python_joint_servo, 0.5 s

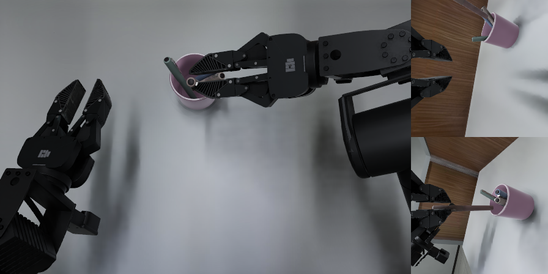R joints -23 -17 21 -103 -173 -19 -75, 446 39 226, 4 89 -45, -97 -6 -22, 14. L joints -41 77 -82 -135 -102 15 -51, 445 215 195, 88 -11 -47, 3 98 -18, 33. Camera 301 14 702, 14 4 -99, 0 -100 -4
right.servo_j([-0.402, -0.303, 0.359, -1.797, -3.013, -0.340, -1.312])
right.gripper.move(0.014)
left.servo_j([-0.719, 1.344, -1.440, -2.354, -1.789, 0.258, -0.884])
left.gripper.move(0.033)

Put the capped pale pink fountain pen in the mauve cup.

right.servo_j([-0.388, -0.253, 0.303, -1.767, -3.025, -0.403, -1.329])
right.gripper.move(0.000)
left.gripper.move(0.034)
